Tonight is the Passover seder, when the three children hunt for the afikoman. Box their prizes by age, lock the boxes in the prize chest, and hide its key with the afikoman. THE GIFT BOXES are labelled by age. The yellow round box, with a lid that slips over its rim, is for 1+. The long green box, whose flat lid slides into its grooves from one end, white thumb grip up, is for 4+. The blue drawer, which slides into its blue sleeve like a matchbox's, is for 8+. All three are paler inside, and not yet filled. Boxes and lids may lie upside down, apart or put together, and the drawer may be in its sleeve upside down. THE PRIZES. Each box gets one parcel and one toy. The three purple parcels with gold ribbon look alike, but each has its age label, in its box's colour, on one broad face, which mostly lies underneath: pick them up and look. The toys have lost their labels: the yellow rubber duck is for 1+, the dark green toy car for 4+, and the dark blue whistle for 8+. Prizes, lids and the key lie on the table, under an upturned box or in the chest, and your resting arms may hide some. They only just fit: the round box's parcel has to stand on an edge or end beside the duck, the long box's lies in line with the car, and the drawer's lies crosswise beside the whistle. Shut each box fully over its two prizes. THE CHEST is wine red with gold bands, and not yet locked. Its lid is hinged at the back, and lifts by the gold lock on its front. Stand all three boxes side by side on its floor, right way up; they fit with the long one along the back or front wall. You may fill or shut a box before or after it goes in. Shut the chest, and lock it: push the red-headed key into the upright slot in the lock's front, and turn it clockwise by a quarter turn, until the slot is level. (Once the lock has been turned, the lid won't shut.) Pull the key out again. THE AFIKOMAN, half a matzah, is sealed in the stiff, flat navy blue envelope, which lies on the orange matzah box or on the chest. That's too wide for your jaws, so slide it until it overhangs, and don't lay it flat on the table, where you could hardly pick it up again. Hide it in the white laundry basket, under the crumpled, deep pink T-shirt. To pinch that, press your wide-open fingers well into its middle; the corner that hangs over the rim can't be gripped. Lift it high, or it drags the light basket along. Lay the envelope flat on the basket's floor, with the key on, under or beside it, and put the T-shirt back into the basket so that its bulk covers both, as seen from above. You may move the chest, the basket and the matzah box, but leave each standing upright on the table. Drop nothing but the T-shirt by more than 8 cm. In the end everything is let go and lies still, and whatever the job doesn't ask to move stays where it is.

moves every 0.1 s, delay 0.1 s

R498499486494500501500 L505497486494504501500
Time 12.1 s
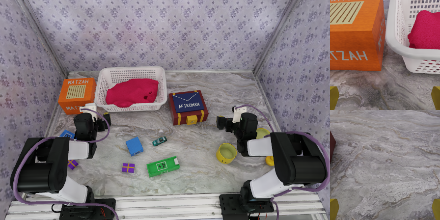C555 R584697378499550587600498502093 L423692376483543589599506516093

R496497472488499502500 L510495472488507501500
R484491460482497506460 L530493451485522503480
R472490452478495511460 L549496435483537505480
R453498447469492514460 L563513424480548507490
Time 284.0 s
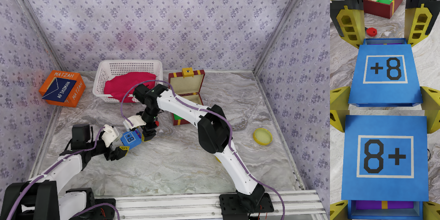C555 R476695351460587471443501582061 L463691342573549548555499417067

R501499505
R501500504 L499502499
R501503501 L499505497
R500504499 L499505496
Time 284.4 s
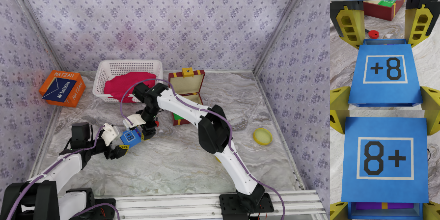C555 R476694352460587473443499582061 L463690343573549548555500417067

R500504499 L499505497
R500504499 L499505497
R500504499 L499506497
R500504499 L499505497
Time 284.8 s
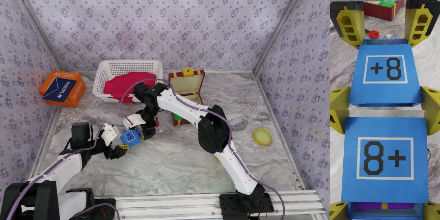C555 R476694352460587473443499582061 L463690343573549548556500417067

R501503499 L499505496
R501502499 L499504497
L500503497
L500503497
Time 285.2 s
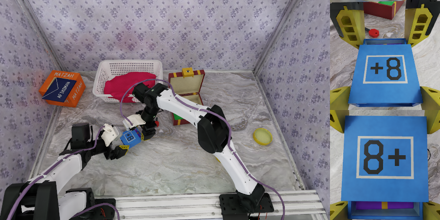C555 R476694352460587472443500582061 L463691343572549549556500417067

L500503498
L500502498
L500502499
L500502499
R500500500500501500514
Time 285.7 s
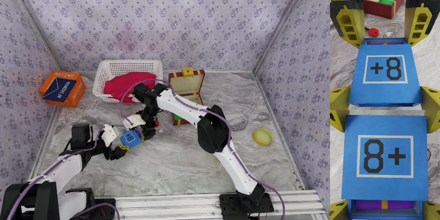C555 R476695352460587472443500582061 L463691342572550548556500417067

R500500500500501500511
R500500500500501500507
L500497503
L500496505503500500490
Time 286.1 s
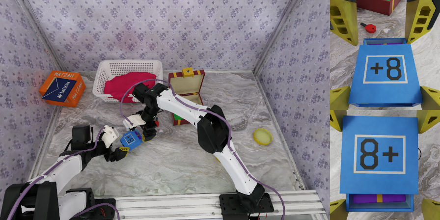C555 R476694352460587472443500582071 L463692341572551547556497417067

L500496505503500500490
R501498501496499507500 L500496505503500500490
R501494503493498515500 L500496504503500500490
R505491505490498520500 L500496504503500500490
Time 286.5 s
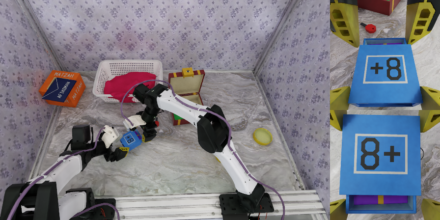C555 R476696351459586469443502582071 L463692341572551547556497417067

R507485508491498523500 L500496504503500500490
R506480508493498521500 L500496504
R505478507496498518500 L500497503
R500476503499498514500 L500498502
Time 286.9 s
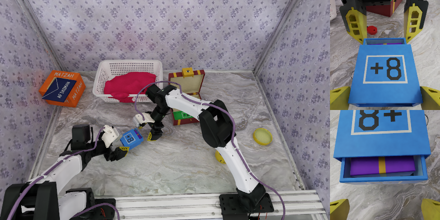C555 R481700355447574459445506583071 L463692342572550548556498417067

R497478498501497510500 L500498501
R495479497503497507500
R495478497504497506500
R496479498504498505500
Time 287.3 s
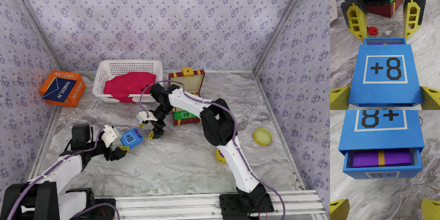C555 R482699356442569457445505583071 L463692342572550548556499417067

R496480497504498505500
R496482498503498504500
R497488499502499503500
R499497499
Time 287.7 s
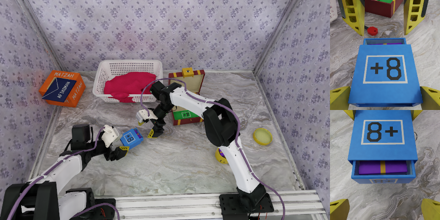C555 R482695356440568458444501583071 L463692342572550548556499417067

hold
hold
hold
R500501500500500499480
R500502500500500499480
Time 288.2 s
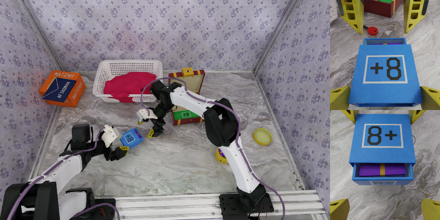C555 R481694356439568459444500583071 L463692342572550548556499417067

R500501500500500499490
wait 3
R495503497
R490505493499501500500
R485505490
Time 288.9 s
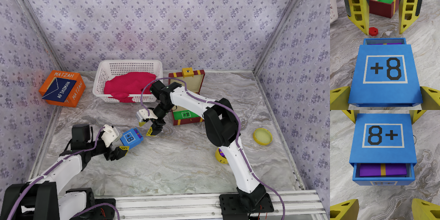C555 R481694355439568459443500582052 L463691342572550548556499417067

R482505488
R482502488498501499500
R484501489
R489501493
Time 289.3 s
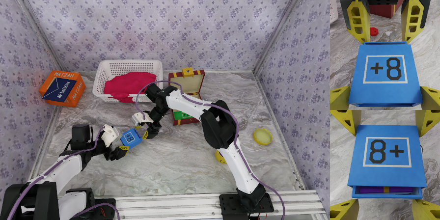C555 R476695351440567457442500582052 L463691342572550548556499417067

R493502498
R497502501
R497502500
R506497504500500499500
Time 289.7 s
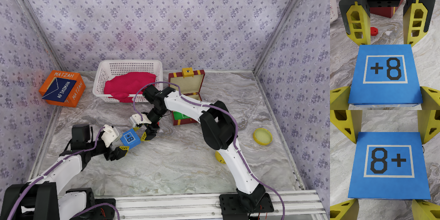C555 R475695350440567457443502582052 L463691342572550548556499417067

R515494506
R519490513
R522486516500501500500
R518486515
R512490508
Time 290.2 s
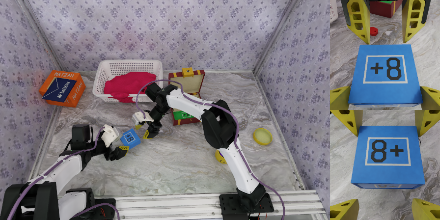C555 R478694353440568457443501582052 L463691342572550548556499417067

R506492501
R504492500
R502492500
R502494500
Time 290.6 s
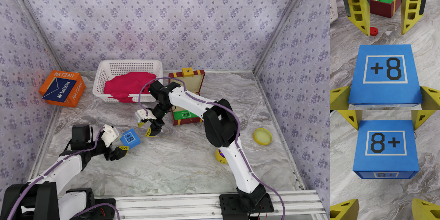C555 R480692354440568457443502582052 L463691342572550548556499417067

R501496500
R501498501
R501498502
R501499502
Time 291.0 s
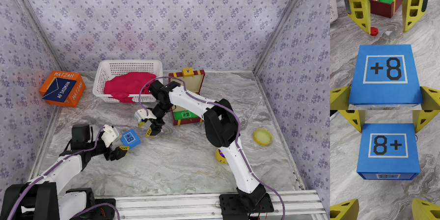C555 R481692353440568457443502582052 L463691342572550548556499417067

hold
hold
hold
hold
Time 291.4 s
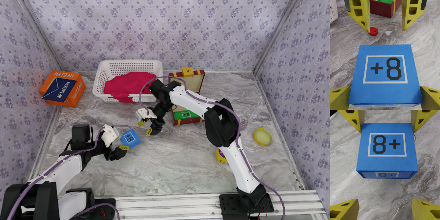C555 R481691354440567457443502582052 L463691342572550548556499417067

hold
R513502504504504498540
R527503508507508496540
R555505508510514491522
R573508513512519487500
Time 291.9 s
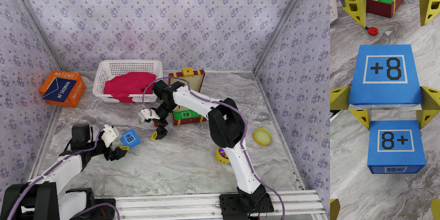C555 R484690353440568458444502583091 L463691342572550548556499417067

R586512512512522483500
R588515511511523482500
R589518508509522480500 L501493501493495502490
R590519506507521479500 L502487501487491504490
